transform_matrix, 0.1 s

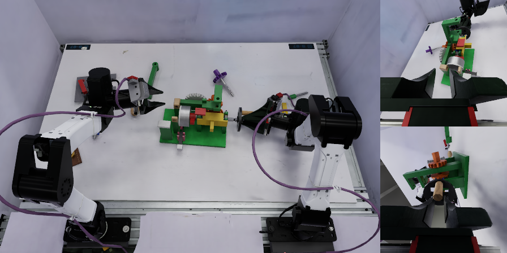R 352 -165 86, 34 94 -6, -22 1 -98, 22. L 371 114 193, 27 -95 -17, -92 -20 -32, 35. Camera -155 3 955, 48 2 -88, 0 -100 -2
right matrix: 0.914 -0.217 0.343 0.352 -0.349 0.012 0.937 -0.165 -0.207 -0.976 -0.065 0.086; gripper: 0.022
left matrix: -0.272 -0.925 0.266 0.371 -0.246 -0.200 -0.948 0.114 0.930 -0.324 -0.173 0.193; gripper: 0.035

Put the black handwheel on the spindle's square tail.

right matrix: 0.913 -0.221 0.343 0.350 -0.349 0.013 0.937 -0.163 -0.211 -0.975 -0.065 0.085; gripper: 0.000
left matrix: -0.271 -0.925 0.265 0.371 -0.245 -0.200 -0.949 0.114 0.931 -0.322 -0.173 0.193
